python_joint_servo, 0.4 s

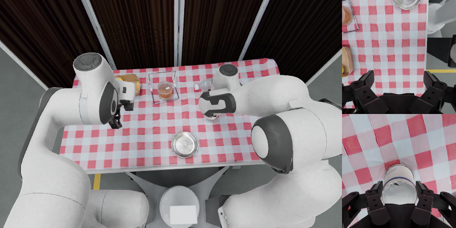R joints 3 12 7 -140 -4 151 70, 477 -160 87, -1 -1 -100, -98 20 1, 57. L joints 1 -42 1 -153 0 112 45, 331 253 326, 1 -1 -100, -100 -2 -1, 85. Camera -3 44 1066, 42 2 -91, 2 -100 -1
right.servo_j([0.057, 0.214, 0.127, -2.439, -0.069, 2.640, 1.226])
right.gripper.move(0.057)
left.servo_j([0.010, -0.729, 0.012, -2.671, -0.006, 1.960, 0.779])
left.gripper.move(0.085)

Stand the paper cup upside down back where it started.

right.servo_j([0.051, 0.261, 0.126, -2.421, -0.077, 2.674, 1.201])
